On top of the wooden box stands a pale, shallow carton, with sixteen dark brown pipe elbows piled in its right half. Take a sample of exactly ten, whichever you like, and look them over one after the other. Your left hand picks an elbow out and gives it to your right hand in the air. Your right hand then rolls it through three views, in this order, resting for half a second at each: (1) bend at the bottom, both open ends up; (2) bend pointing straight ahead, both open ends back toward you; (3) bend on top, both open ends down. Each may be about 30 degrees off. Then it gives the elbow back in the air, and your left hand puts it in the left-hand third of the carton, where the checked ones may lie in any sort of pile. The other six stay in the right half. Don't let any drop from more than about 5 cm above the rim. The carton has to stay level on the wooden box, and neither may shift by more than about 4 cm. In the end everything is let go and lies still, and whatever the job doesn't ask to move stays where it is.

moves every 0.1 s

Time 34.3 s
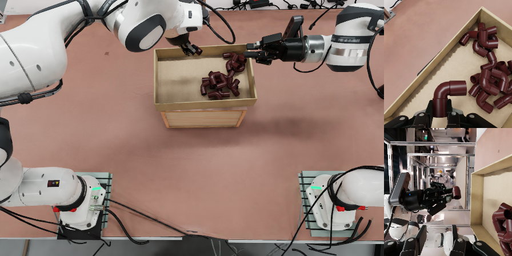C571 R545660372400502502502600500040e636591275 L491674384521595523570502429023e392594287

R588491493 L434561523517496496490
R566492493 L451547511513497498490
R546492493 L466535503509498499490
R522493493 L478518499506499501490
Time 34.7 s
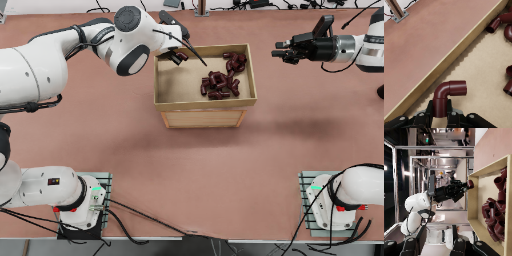C571 R566659372400501504501600500040e639590272 L480690388524591533572506431023e390592284

R508494492 L484506500505499502490
R503494492 L486499501504499502490
R502494493 L487497502504498502490
R502494493 L487497502504498502490
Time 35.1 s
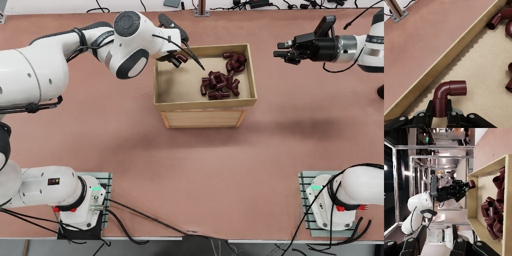C571 R567659372400501503501600500040e640590272 L480692388524591533572506431023e390592284

R502493494 L487497502504498502490
R503494495 L487497501503498502490
R503495496 L487497501503498502490
R503497498 L488500501503498502490
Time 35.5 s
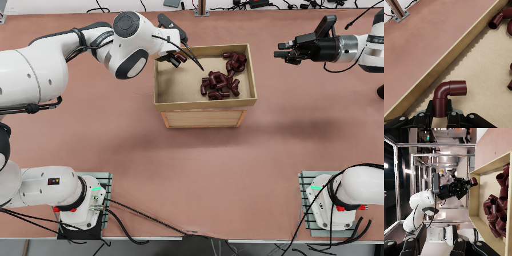C571 R567657370400500502500600500040e640590271 L479692388524591535572508431023e390592283

R503499499 L490503500503498502490
L494512499
L497520498
L499520499
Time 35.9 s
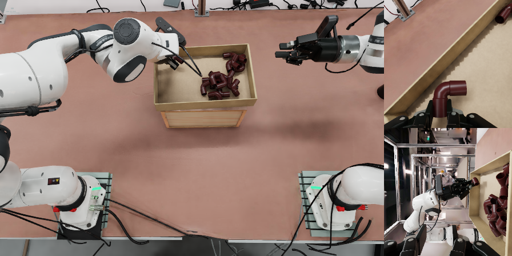C571 R567657370400500502500600500040e640590270 L476695388521590538573511433023e390592282

L502518500
L504513501
L507509502498501498490
L508507503498501498514
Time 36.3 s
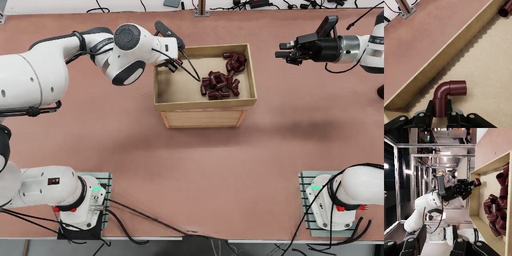C571 R567657370400500502500600500040e640590270 L475697387520590539573513433023e390592282

L508507503498501498513
L508507503498501498513
L508507503498501497508
L508506503498501498500
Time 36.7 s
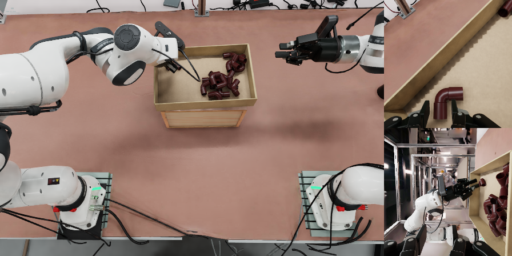C571 R567657370400500502500600500040e640590270 L475697388521590539573512433036e390592283

L507504503
L505501503
L504498502
L503497501
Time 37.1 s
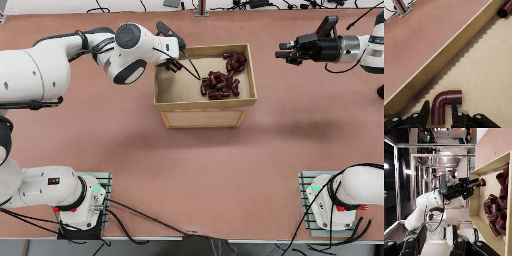C571 R567657370400500502500600500040e640590270 L476699388522590537573509432036e390593286

L501498500
L500498499
L499498498
L498497498
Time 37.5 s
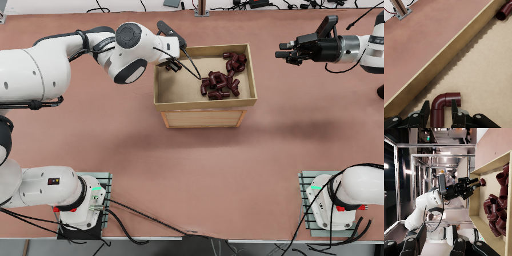C571 R567657370400500502500600500040e640590270 L477698389523590537573510432036e390593286

R499500501495499501500 L500485498499498500500
R499500501489499501500 L502472498498495499500
R500501502482500500500 L518463494493483494500
R500501503477500500500 L533458490490472490500
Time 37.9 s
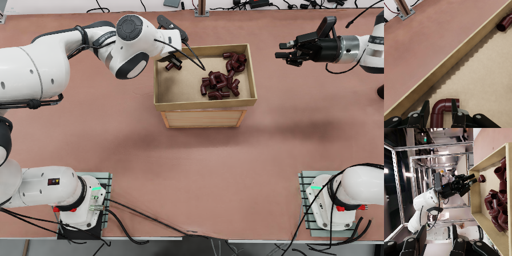C571 R567657369400500502500599489040e640590270 L480693390522591536579505439036e390593286

R500501503476500500500 L551465484487463487500
R500501503483500500500 L547477484489469489500
R500501503484500500500 L557489486488467488500
R500501503490500500500 L545500492490475490500
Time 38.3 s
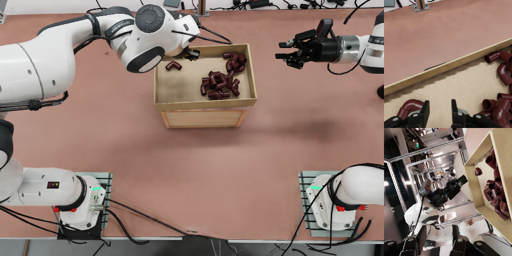C571 R567657369400500501500595470040e640590270 L494684384520591535595491469036e393594288

R500501503493500500500 L558503494487469488500
R500501503497500500500 L546504497489476491500
R500501503 L561501495487468488500
R500501503 L575498492485460486500
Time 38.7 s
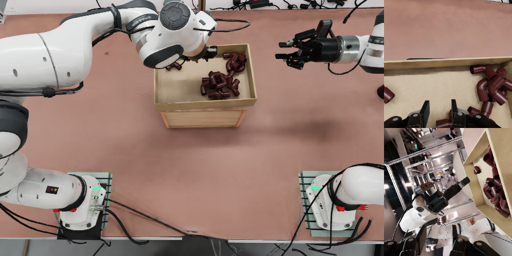C571 R567657369400500501500594467040e640590270 L509684382520593531597478502036e398599298

R500501503 L588496489484452485500
R500501503 L587496489483451486500
R500501503 L580497491484453486500
R500500502 L556499498487465490500
